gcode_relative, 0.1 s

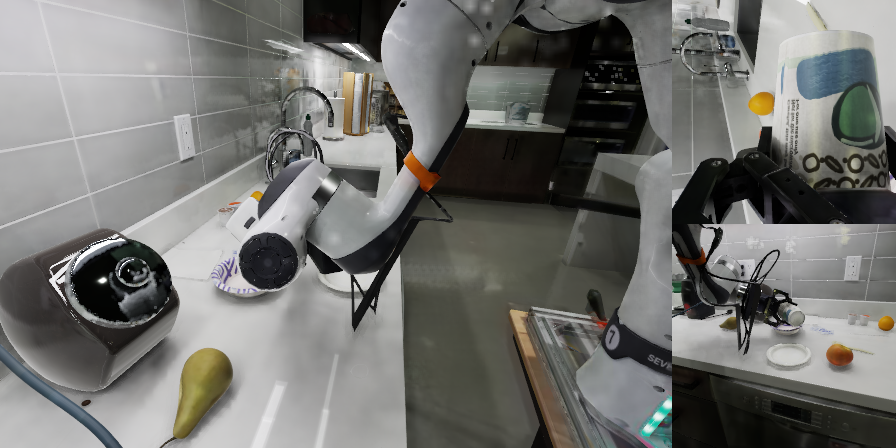R 627 -116 107, 31 -89 -35, -22 29 -93, 77. Camera 368 491 422, 22 -89 -40, -97 -26 4

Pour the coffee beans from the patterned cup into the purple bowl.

G91 G1 X3.4 Y0.9 Z-0.5 A-1.1 B3.0 C1.2 S76.2
